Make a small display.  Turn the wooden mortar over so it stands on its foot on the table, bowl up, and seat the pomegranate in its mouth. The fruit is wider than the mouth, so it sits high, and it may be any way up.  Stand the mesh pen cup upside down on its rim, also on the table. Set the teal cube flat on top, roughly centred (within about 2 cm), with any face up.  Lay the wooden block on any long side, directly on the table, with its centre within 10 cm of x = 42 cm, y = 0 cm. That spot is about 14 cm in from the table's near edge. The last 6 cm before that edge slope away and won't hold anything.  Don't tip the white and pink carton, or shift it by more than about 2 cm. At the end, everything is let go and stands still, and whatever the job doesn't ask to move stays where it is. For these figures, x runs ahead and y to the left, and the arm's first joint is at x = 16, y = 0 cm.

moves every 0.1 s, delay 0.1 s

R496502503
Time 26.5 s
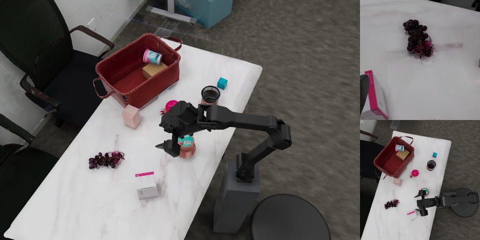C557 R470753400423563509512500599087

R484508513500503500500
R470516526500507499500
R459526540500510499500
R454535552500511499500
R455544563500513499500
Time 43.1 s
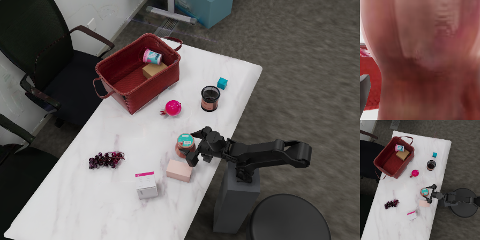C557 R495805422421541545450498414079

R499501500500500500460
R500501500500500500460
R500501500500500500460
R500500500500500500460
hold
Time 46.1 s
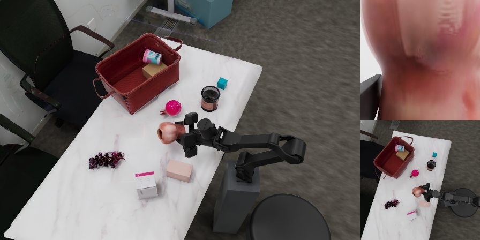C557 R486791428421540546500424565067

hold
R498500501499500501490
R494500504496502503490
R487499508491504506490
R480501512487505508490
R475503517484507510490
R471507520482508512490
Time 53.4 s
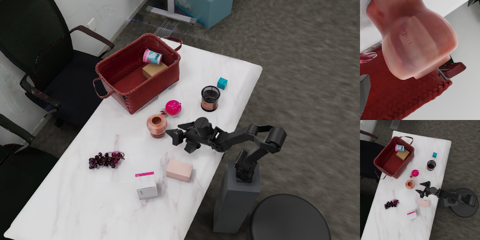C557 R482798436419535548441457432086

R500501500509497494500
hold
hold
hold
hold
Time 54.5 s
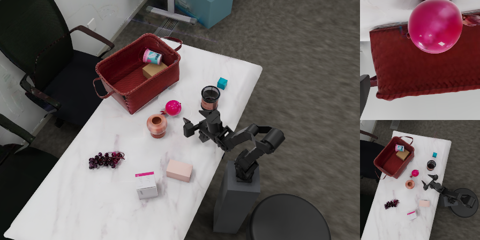C557 R509801459452529583413490453086

R567502519506526494500
R528501506502511497500
R505501501
hold
hold
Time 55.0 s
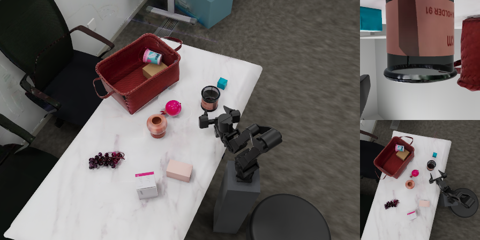C557 R531802466481525595402500481086

hold
R499501505
R498502511
R498503515
R497503513501500499500
R498502512
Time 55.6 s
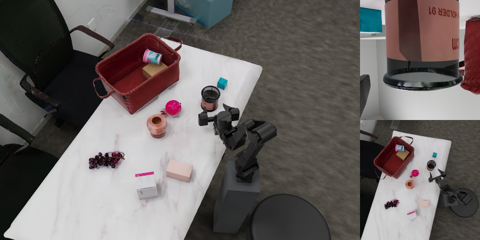C557 R531803471482525595402499482086

R498502511
R498502511
R497503509
R498502508
R498502507
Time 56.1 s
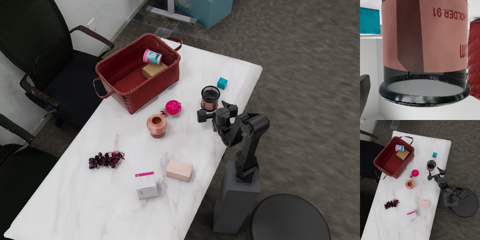C557 R530804476483524595402500482086

R499502507
R499502507
R499501506
R499501505
R499501505
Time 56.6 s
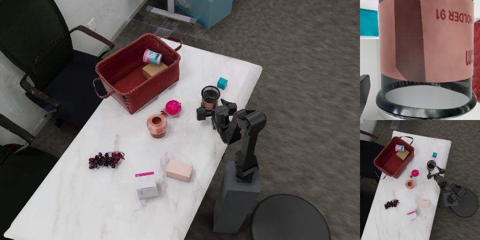C557 R529805479483524595402500482086

R498501505
R499501504
R499501504
R499501505
R499501505
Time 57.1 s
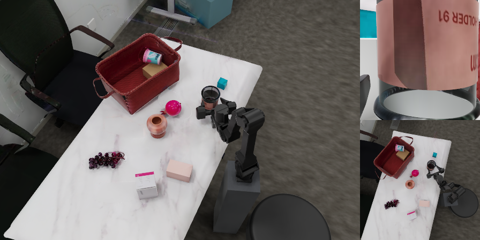C557 R529806481483525595402500482086

R499501504
R499500505
R499500504
R499501503500500500460
R500501502500500500460
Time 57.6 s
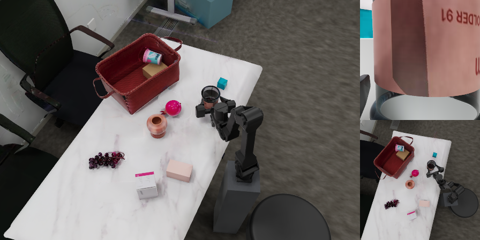C557 R528806483482524595402500482083

R500501501500499500460
R499501500500499500460
R500502499499500500460
hold
hold
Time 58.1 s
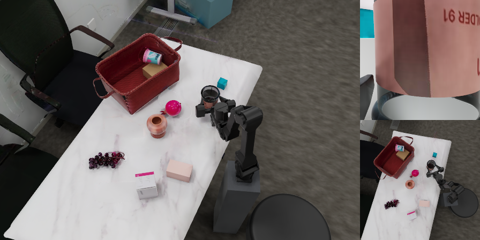C557 R528806484482524595402499481080

hold
R500494499
R501488499
R500484499
R499483499
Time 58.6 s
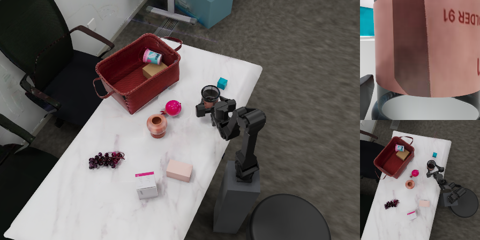C557 R529804483482525595402500481080

R499488500497505523490
R500496501492509545490
R501498501490512557490
R500499500489512557490
R500499500489512557490
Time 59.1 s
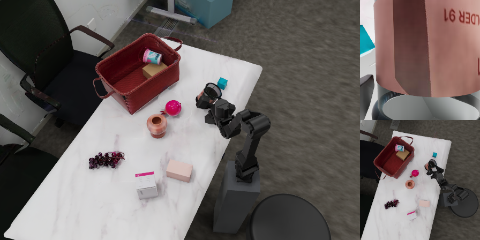C557 R529800483482525595417444499080

R500498500490512557490
R500497501490512556490
R500498501490512557490
R500499501490512557490
R499499500490511557490
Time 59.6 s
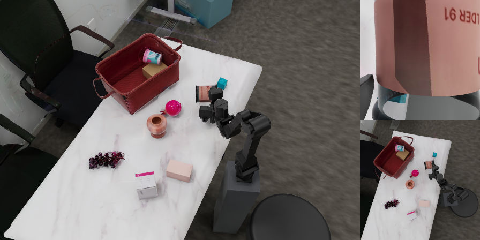C557 R529801483482525595503403526080

R500498501490512556490
R500499500489511556490
R500498501489512557490
R500498500490512557490
R500498501494507534490
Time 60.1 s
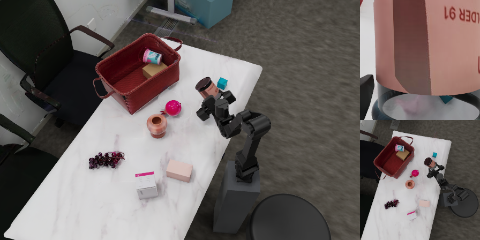C557 R529801483482525595585456528080

R500498501498502511490
hold
R499498500
R499498500
hold
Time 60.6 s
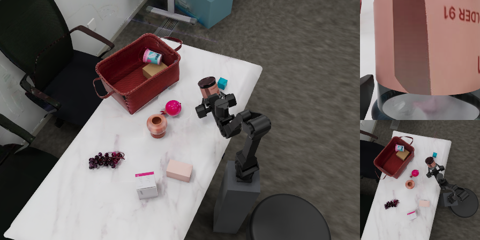C557 R528801483482526595594474525080

R500498501
hold
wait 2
R495501504500498503490
R483505512499494508490
R470511521498490513490
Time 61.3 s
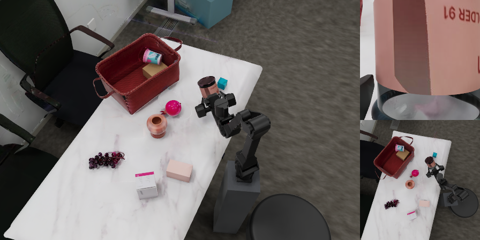C557 R527801485480525595594477526080

R464515525497488516490
R467518522496488515490
R478514514496491510490
R491507506498496504490
R498502502
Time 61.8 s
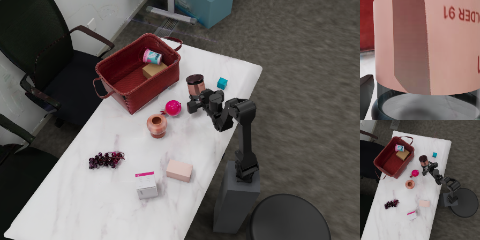C557 R513808493459524588591501542080

hold
hold
hold
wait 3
R501503498500500500508
R502507495
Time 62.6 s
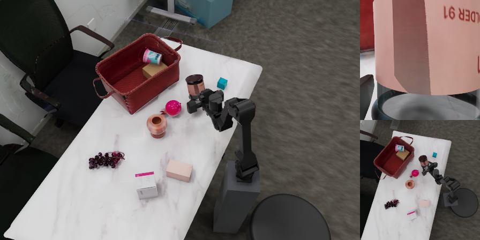C557 R513809494459524588591501542080

R503510494
R502508495
R502505497500500500508
R502503497
R501505496
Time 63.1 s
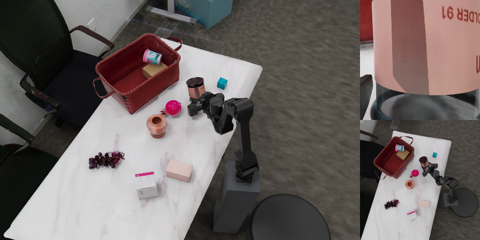C557 R514811492459523588591501542082

R502505495
R502503496
R501504496
R501504497
R501505497
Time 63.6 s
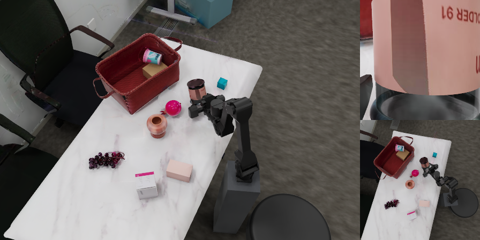C557 R515813490459522588591501542082

R502505497
R502506496
R502506496
R502506497
R501506497
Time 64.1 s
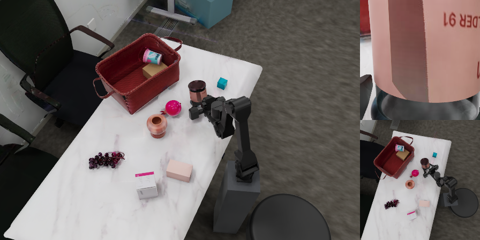C557 R515814489459522589591501542082

R501506497
R502506497
R502505498
R500503499499500500514
R500504499
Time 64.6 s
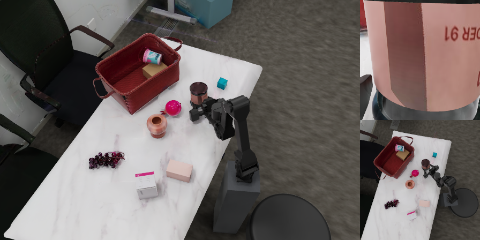C557 R516816488459522589591501542083

R500503499
hold
hold
hold
R503494492
R507488485
